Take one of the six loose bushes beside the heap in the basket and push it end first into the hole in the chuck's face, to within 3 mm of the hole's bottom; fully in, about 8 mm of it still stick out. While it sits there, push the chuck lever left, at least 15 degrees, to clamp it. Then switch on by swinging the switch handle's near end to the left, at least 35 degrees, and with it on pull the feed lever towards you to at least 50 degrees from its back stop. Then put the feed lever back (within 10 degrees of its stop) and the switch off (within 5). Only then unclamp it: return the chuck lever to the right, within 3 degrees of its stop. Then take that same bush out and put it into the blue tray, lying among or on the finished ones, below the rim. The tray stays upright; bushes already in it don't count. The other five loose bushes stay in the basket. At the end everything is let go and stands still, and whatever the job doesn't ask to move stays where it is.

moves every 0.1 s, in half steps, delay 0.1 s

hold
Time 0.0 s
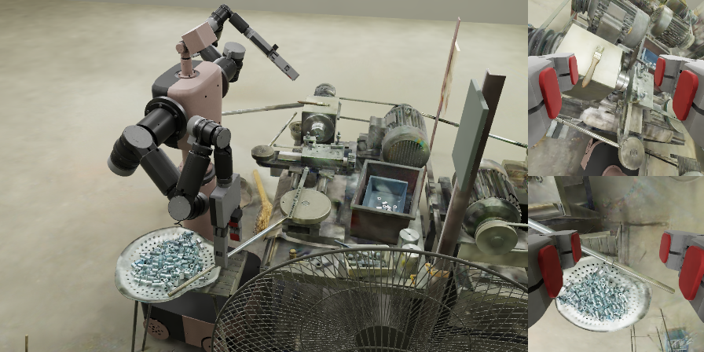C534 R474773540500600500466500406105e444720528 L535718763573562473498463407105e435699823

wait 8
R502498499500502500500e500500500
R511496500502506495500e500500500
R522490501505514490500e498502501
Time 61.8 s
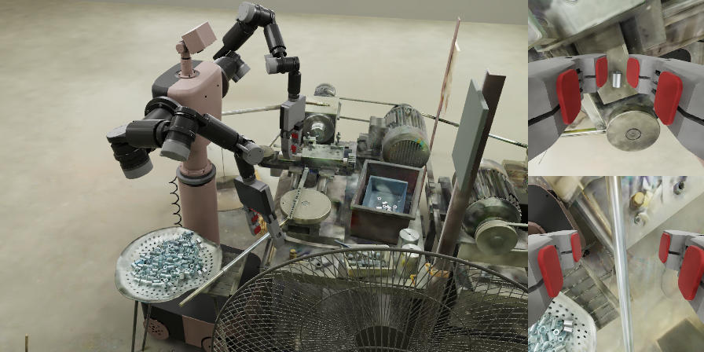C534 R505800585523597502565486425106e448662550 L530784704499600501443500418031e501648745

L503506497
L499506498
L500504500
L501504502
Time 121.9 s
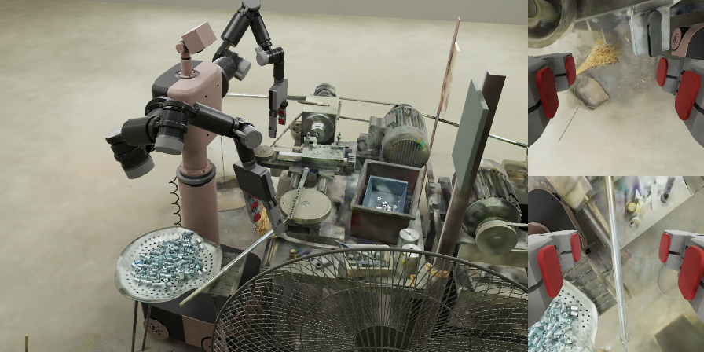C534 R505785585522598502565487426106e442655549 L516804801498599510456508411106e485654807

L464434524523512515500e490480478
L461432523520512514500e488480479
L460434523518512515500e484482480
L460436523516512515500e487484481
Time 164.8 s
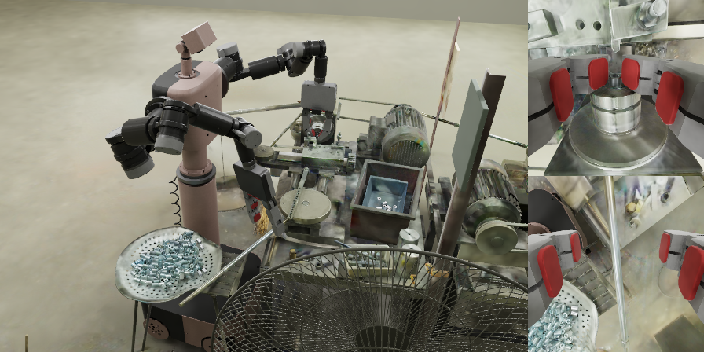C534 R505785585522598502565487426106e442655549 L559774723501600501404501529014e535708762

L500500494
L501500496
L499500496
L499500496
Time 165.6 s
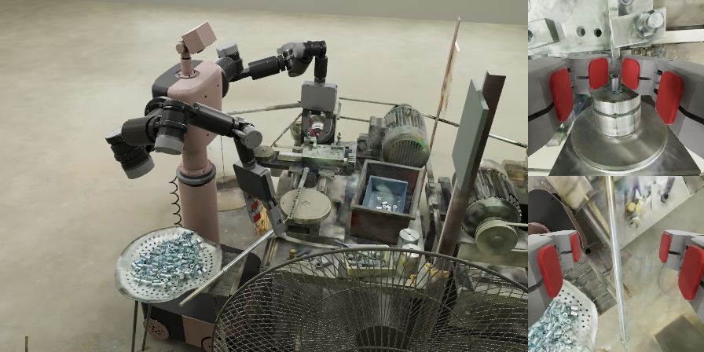C534 R505785585522598502565487426106e442655549 L558774721501600501405500530014e535707760

L499502496
L499500496
L499500496
L499500496
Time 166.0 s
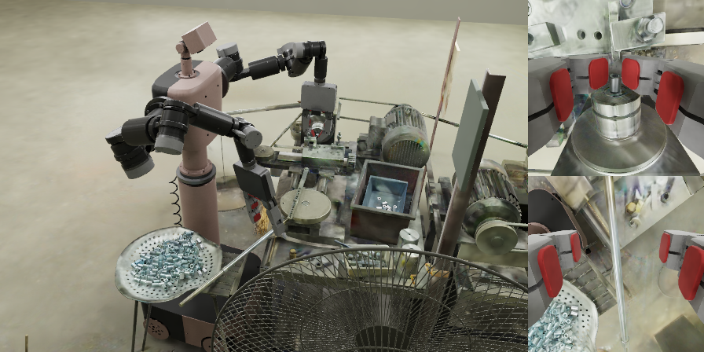C534 R505785585522598502565487426106e442655549 L558774721501600501405500530014e535707760

L499500496
L499500496
hold
hold
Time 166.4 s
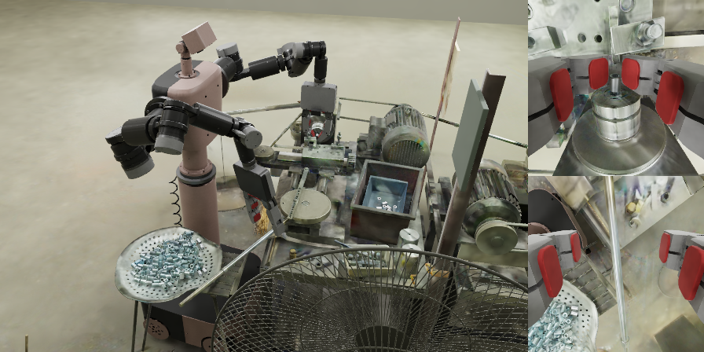C534 R505785585522598502565487426106e442655549 L558774720501600501405500530014e535707759

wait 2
L501498502
L499496503
L499494503
L499494504
L501488502
L500482500
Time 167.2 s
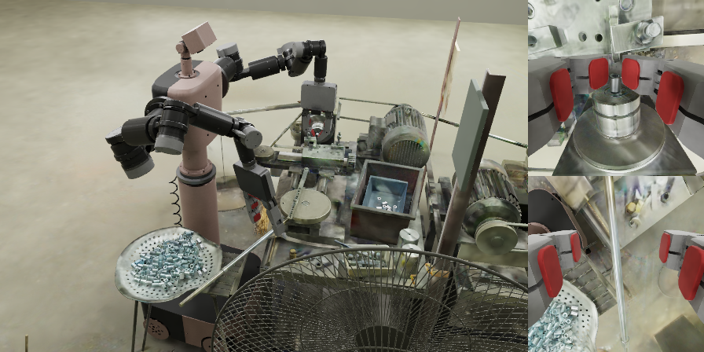C534 R505785585522598502565487426106e442655549 L558773720501600501405501530014e535706759

L500482500
L499482498
L499480498
L500480500
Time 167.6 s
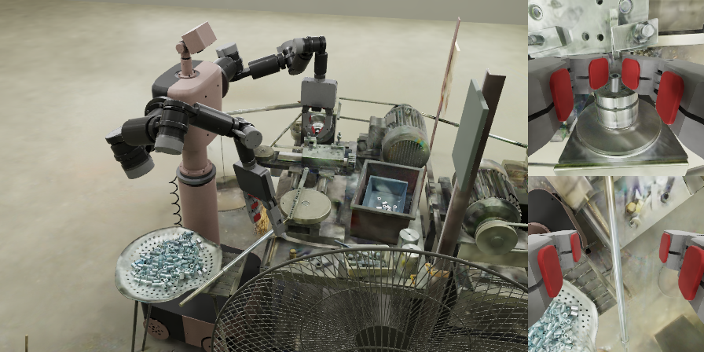C534 R505785585522598502565487426106e442655549 L558769720501600501405501530014e535703758

L501478497
L501474496
L501472496
L502472493
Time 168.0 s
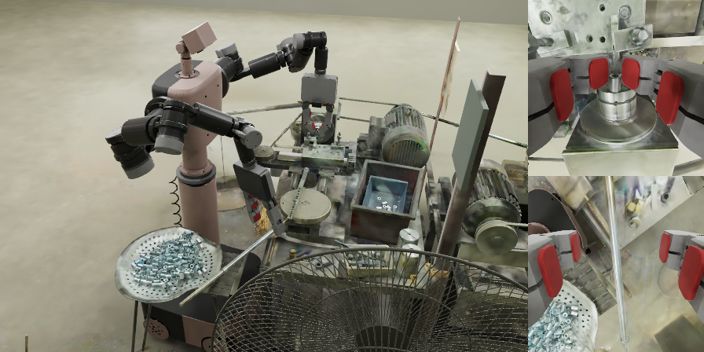C534 R505785585522598502565487426106e442655549 L558763719501600501404501529014e535700756

L502472495
L503472497
L505472496
L503480497
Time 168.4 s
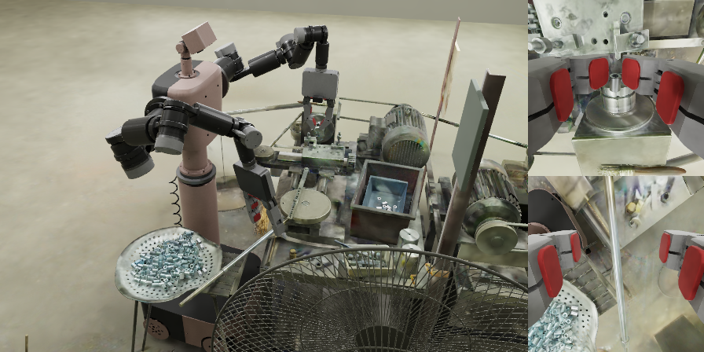C534 R505785585522598502565487426106e442655549 L559758718501600501404501530014e534695754

L501482497
L503476497
L505472496
L504480499
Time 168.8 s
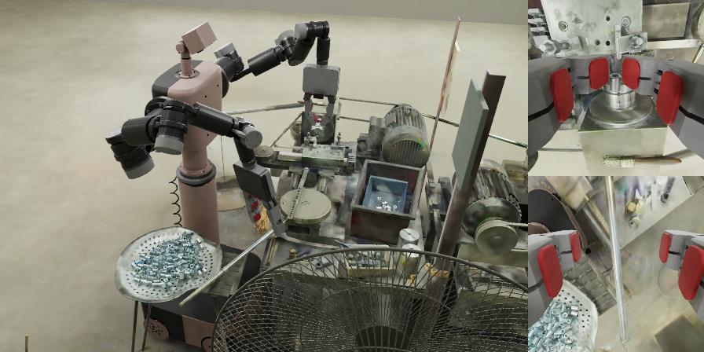C534 R505785585522598502565487426106e442655549 L559753718501600500405501530014e533690752

L502480499
L503474497
L505472496
L504482499
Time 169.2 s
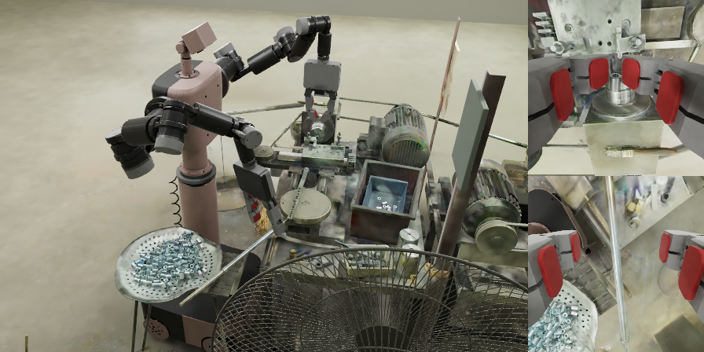C534 R505785585522598502565487426106e442655549 L560748717501600501405500530014e532686750

L499494498
hold
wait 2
L520508467490486495500e502510495
L563524398469456490500e506536487
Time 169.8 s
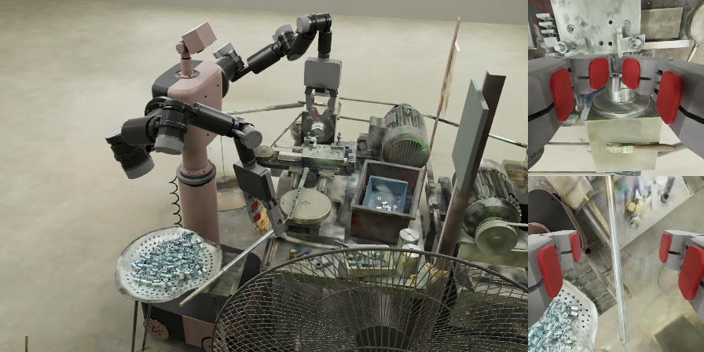C534 R505785585522598502565487426106e442655549 L561746716502600499404502528014e532685748

L595528359455438489500e506550481
L577518395465450491500e503542486
L532508461486480497500e502522495
L505502496
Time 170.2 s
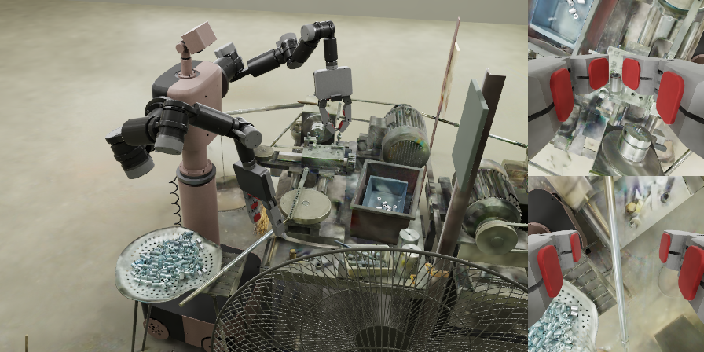C534 R505785585522598502565487426106e442655549 L577751694513597477401511491014e532692746

hold
hold
hold
L506506494498496501500e500506500
L525522474491484499500e501522496
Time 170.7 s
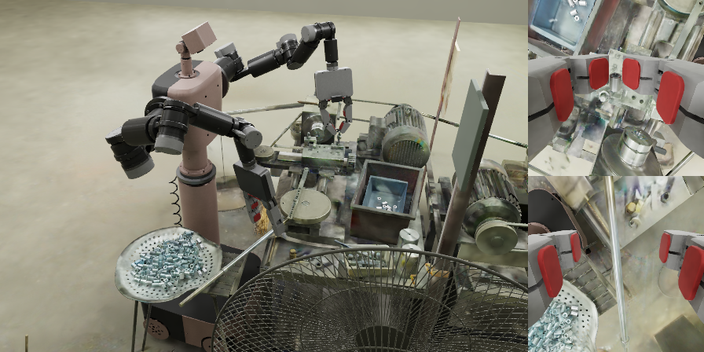C534 R505785585522598502565487426106e442655549 L577751693514596477401511490014e532693745

L549540452484470497500e501546491
L566556436478458497500e500560487
L578566427473450497500e495574485
L586572426470446498500e490582484
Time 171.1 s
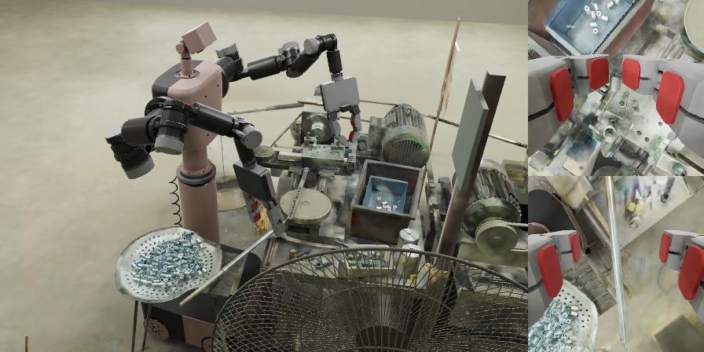C534 R505785585522598502565487426106e442655549 L590760682524592468408511462014e532703744

L588570432467446497500e484586487
L581566443464448496500e477590489
L575558454464450496500e472588493
L562548465467458497500e470574494
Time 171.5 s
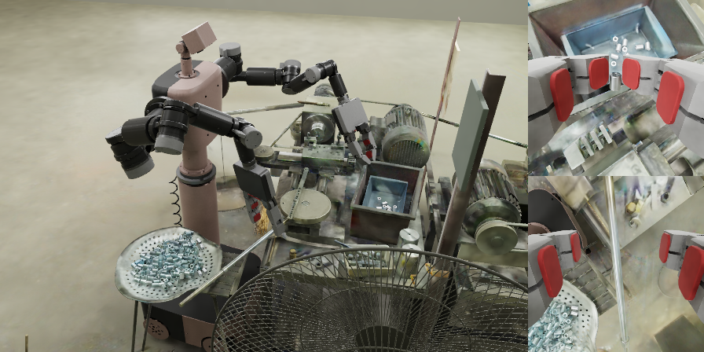C534 R505785585522598502565487426106e442655549 L610773668542581459432498426014e528721741

L545538477474468499500e473560495
L531526485478476499500e478544497
L514516493487486498500e485530499
L504508499496494499500e494510500
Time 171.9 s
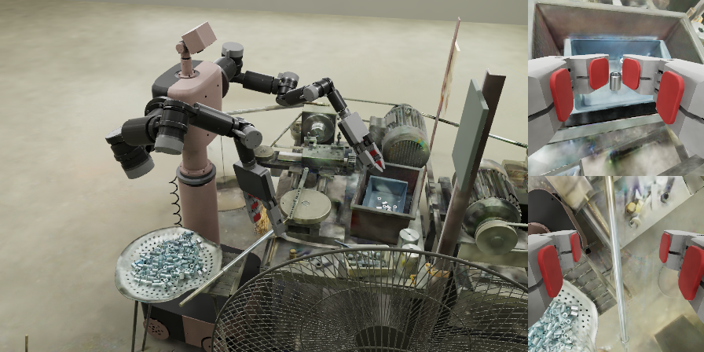C534 R505785585522598502565487426106e442655549 L619780663554572456450484415014e523733740

hold
hold
hold
hold
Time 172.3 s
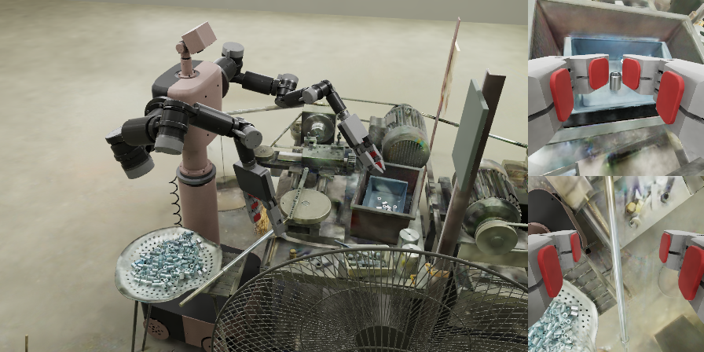C534 R505785585522598502565487426106e442655549 L619781663554571456452483414014e522735740

L500508494500502500500e501498496
L501528480503504501500e498496490
L505550468503506501500e495496481
L513568465502506499500e491500476
L521572471503504497500e490498474
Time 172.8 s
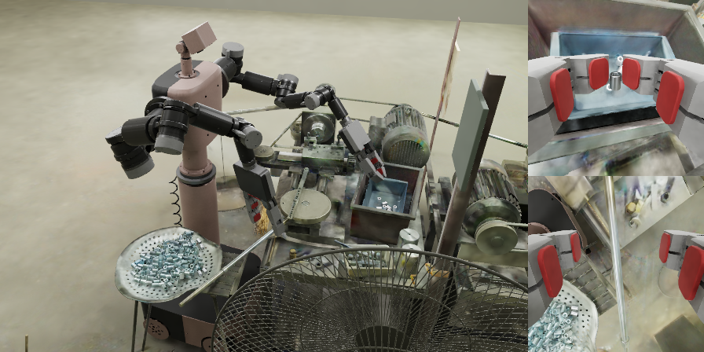C534 R505785585522598502565487426106e442655549 L621788658553572454449484415014e522734737

L528570483506502494500e489496470
L537556497505500492500e490496472
L541546513505498490500e489496476
L534528517503498490500e489500483
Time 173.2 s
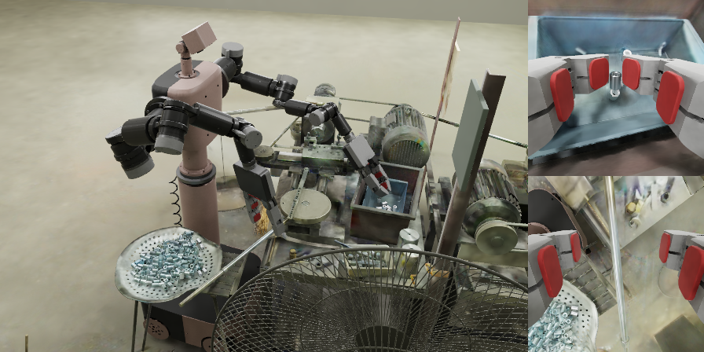C534 R505785585522598502565487426106e442655549 L628801655556570456447489416014e520734732

L519516512502498495500e494500489
L508506505e499500496
hold
hold
